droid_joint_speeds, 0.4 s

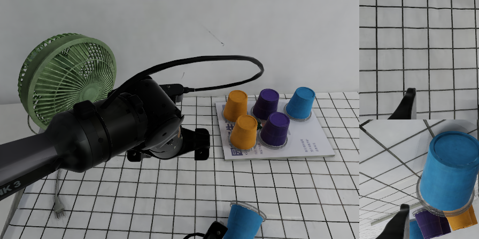R joints 87 97 -45 -53 64 -26, 160 -65 94, 70 -11 -70, 41 87 27, 97. L joints -48 94 -75 18 55 -52, 305 64 173, 41 -8 -91, -5 -100 6, 87. Camera 13 37 584, 67 2 -74, 0 -100 -3

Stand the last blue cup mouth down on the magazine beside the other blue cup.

[-0.24, 0.26, 0.11, -0.32, -0.30, 0.27, 0.01, 0.00, 0.00, 0.00, 0.00, 0.00, 0.00, 0.10]
